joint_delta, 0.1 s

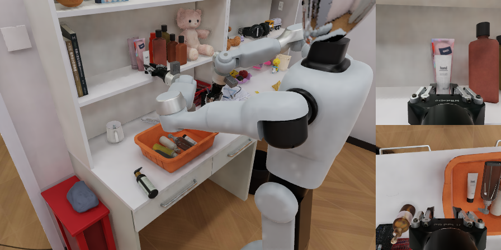R joints 31 40 -79 103 -26 25 -65, 522 -243 175, 29 -4 -96, 15 99 1, 43. L joints -7 -82 60 -61 -74 -11 -48, 824 -103 393, 98 -17 8, -17 -99 -1, 31. Camera -159 778 835, 54 -66 -53, -78 -63 0

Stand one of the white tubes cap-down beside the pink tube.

R500500500500500500500499 L500500500501500500500525
